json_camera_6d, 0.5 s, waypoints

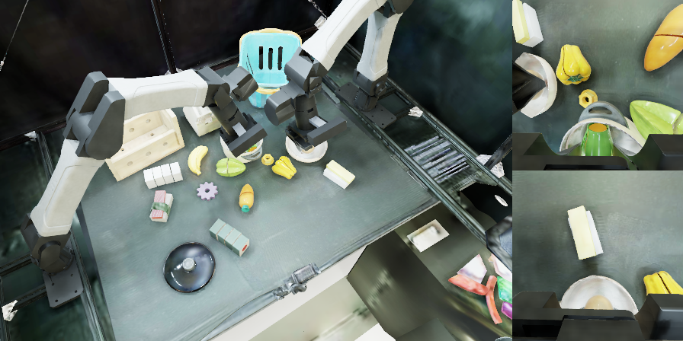R 138 -74 963, 28 73 63, -86 48 -17, 40. L -26 -84 963, 42 56 71, -81 59 2, 43. Camera 781, 0 -57 -82
{"right": {"position": [0.138, -0.074, 0.963], "rotation": [0.427, 0.492, -0.759, -0.861, 0.479, -0.174], "gripper": 0.040}, "left": {"position": [-0.026, -0.084, 0.963], "rotation": [0.406, 0.584, -0.703, -0.810, 0.587, 0.020], "gripper": 0.043}}

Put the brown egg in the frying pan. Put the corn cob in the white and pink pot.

{"right": {"position": [0.138, -0.074, 0.963], "rotation": [0.427, 0.491, -0.759, -0.860, 0.479, -0.173], "gripper": 0.054}, "left": {"position": [-0.026, -0.084, 0.963], "rotation": [0.401, 0.593, -0.698, -0.812, 0.583, 0.030], "gripper": 0.054}}
